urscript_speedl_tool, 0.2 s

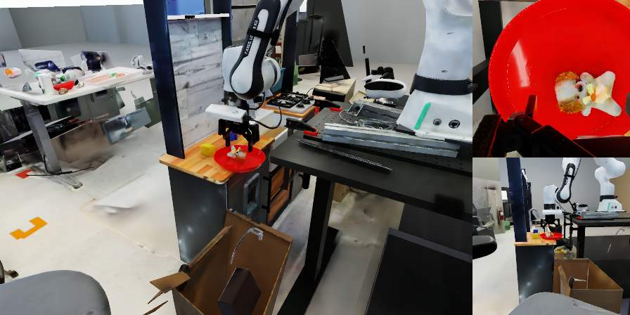R 9 445 892, 3 100 0, -85 3 52, 88. Camera 488, 0 47 88, 100 0 0

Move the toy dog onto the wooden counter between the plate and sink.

speedl(in_tool([0.002, -0.009, 0.028, -0.01, -0.02, 0.04]), a=5)
rq_move(0)
